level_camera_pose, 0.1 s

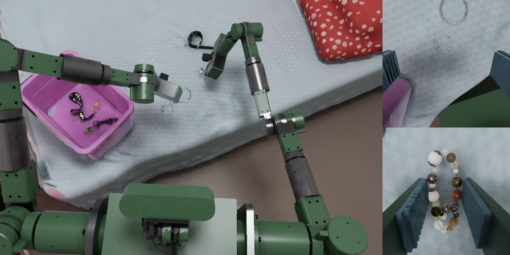R 91 1181 707, -25 97 6, 24 0 97, 31. L -82 1047 526, 11 97 23, 92 -1 -39, 86. Camera 1237, 1 93 36, 100 -2 0
R523795427475597506524500597031 L479762382511597523592499461086

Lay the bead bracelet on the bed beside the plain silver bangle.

R513799424476597509536500593000 L480762382511597523592499461086
